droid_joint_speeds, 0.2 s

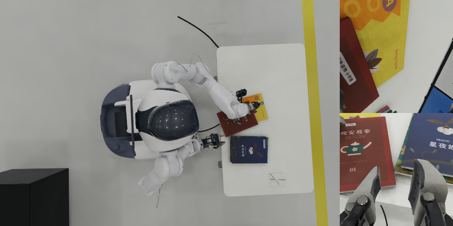R joints -126 -57 61 -131 -84 31 11, 347 -124 108, 96 18 -21, 19 -98 2, 32. L joints 53 -85 -36 -75 -80 21 73, 565 82 60, 66 19 -72, 69 21 69, 125. Camera 2 -28 2010, 1 4 -100, 100 -3 1

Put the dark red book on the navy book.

[-0.44, -0.44, 0.34, 0.06, 1.70, -0.60, -0.94, 0.77, 0.00, 0.00, 0.00, 0.00, 0.01, -0.01, 0.00, 0.00]
